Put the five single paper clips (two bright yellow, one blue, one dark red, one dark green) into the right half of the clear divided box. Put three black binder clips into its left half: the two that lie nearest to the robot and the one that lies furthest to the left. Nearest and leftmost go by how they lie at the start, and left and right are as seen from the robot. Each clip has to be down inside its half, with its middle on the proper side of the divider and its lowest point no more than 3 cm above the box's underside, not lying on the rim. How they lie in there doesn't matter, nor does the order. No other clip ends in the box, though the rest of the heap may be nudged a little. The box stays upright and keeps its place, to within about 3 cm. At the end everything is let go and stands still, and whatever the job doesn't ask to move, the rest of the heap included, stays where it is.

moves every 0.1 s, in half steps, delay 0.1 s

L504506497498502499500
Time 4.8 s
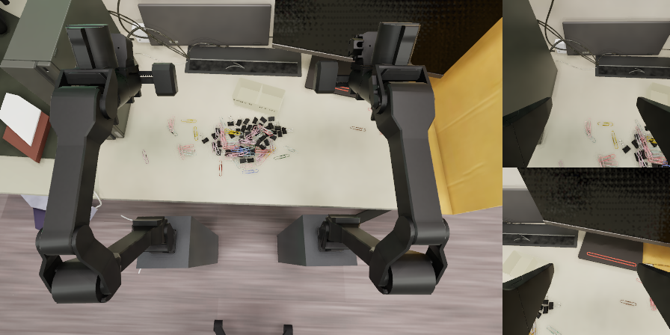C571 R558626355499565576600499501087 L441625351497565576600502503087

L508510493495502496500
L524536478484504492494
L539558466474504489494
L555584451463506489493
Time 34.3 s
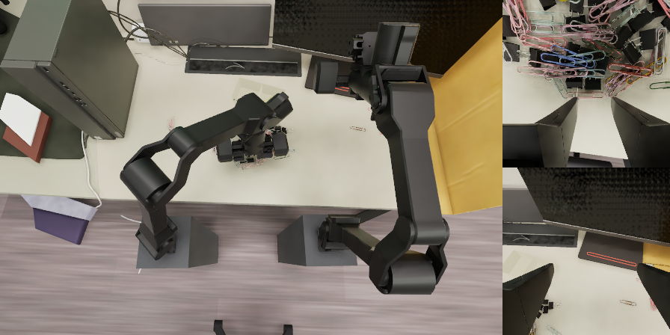C571 R558626355499566575600499502087 L503684320497600497599503516034

hold
hold
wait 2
L500508500500502500493
L500516500500504500493
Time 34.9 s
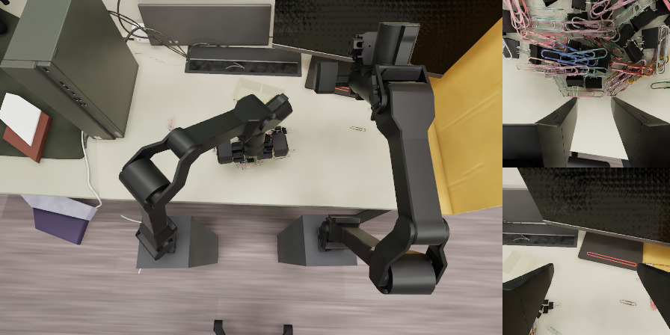C571 R558626355499566575600499502087 L503684320498600497599503516031

L499524502
L499530502499502502500
L501524503
L500516500
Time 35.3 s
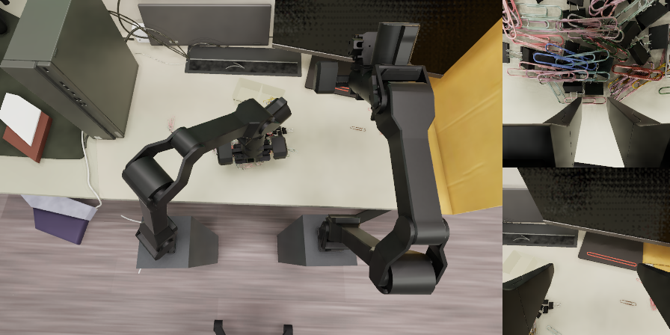C571 R558626355499566575600499502087 L503688320497600497599503514025

L500510500
L500506500
L500504500500502500474
L500502500500502500474
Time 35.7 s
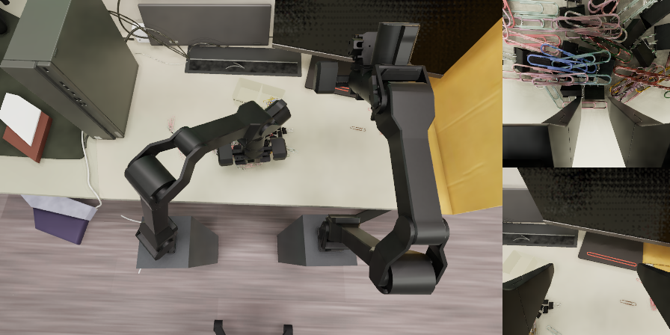C571 R558626355499566575600499502087 L503690320497600497599503513021

L500500500500500500485
L500500500500500500486
L501498494500500500486
L501494489
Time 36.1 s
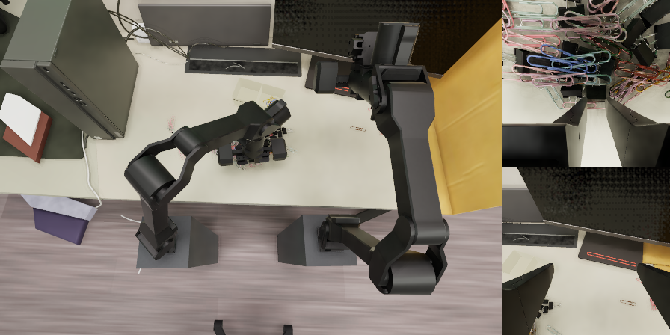C571 R558626355499566575600499502087 L503690320497600497599503513015

L502492479
L503490475
L504480478
L501472485
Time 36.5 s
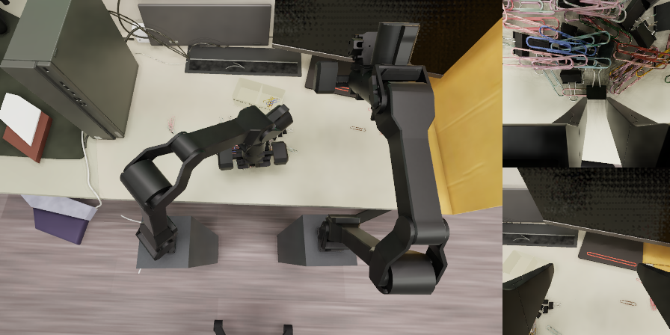C571 R558626355499566575600499502087 L504688316497600497599503512015

L500470496
L501474498
L502484501
L500494500
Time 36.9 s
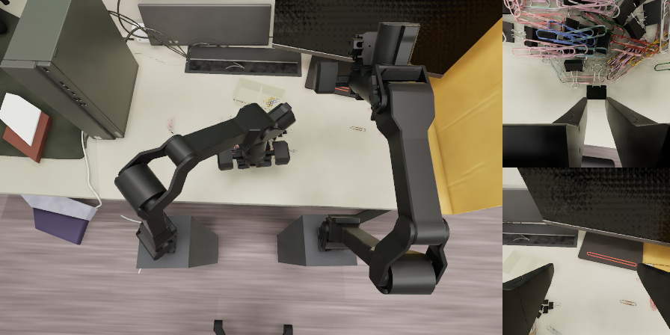C571 R558626355499566575600499502087 L504683315497600497599503512014

hold
hold
L500492509500498500490
L498484517501496498490
L497462552504486497490
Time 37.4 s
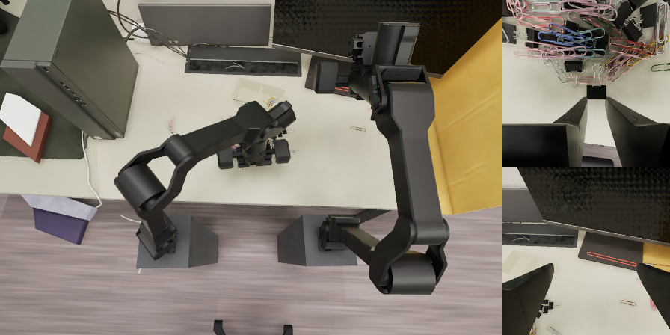C571 R558626355499566575600499502087 L504681317498600498599503514014

L494444584504478495490
L494446613508472493490
L491460627508468493490
L493482632509468491490
